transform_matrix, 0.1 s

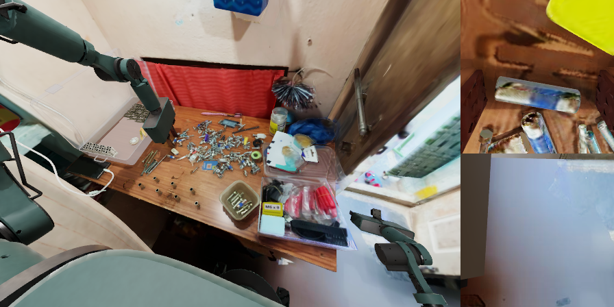R 598 -409 -308, 58 -2 -81, 0 -100 2, 86. L 563 418 15, 1 0 -100, 96 29 1, 46. Base. Head 20 55. Camera 257 19 467, 53 27 -80, 32 -94 -10
right matrix: 0.811 -0.004 0.584 0.598 0.006 -1.000 -0.016 -0.409 0.584 0.017 -0.811 -0.308; gripper: 0.086
left matrix: -0.290 0.957 0.005 0.563 0.957 0.290 0.002 0.418 0.000 0.006 -1.000 0.015; gripper: 0.046
base: 0.000 0.000 0.000
head: 0.349 0.960

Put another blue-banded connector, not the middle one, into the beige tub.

right matrix: 0.811 -0.005 0.585 0.598 0.005 -1.000 -0.016 -0.409 0.585 0.016 -0.811 -0.308
left gripper: 0.039
